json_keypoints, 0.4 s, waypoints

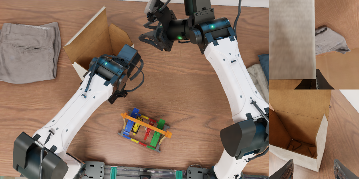R 425 31 298, 20 81 -54, 95 -29 -8, 47. L 303 207 216, 35 57 -74, -83 55 4, 3. Camera 48 39 921, 29 2 -96, 6 -100 0
{"right": {"points": [401.0, -66.7, 363.2, 392.8, 40.6, 300.5, 456.8, 21.4, 295.1]}, "left": {"points": [261.9, 137.9, 305.6, 293.9, 212.9, 216.8, 313.0, 200.1, 215.9]}}

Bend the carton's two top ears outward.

{"right": {"points": [408.5, -14.9, 357.4, 420.8, 93.7, 297.3, 477.3, 58.2, 283.3]}, "left": {"points": [260.6, 138.3, 297.1, 294.8, 212.0, 208.3, 311.5, 201.0, 207.8]}}
